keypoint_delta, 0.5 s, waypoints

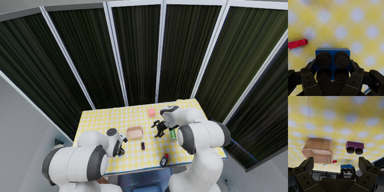R 58 1023 529, -71 69 -12, 25 8 -97, 85. L -246 1082 384, -1 100 -3, 75 -1 -66, 62. Camera 1138, -2 72 70, 100 3 0

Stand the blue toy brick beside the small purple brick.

R507512518491488507476474494 L500465491494501514511499499
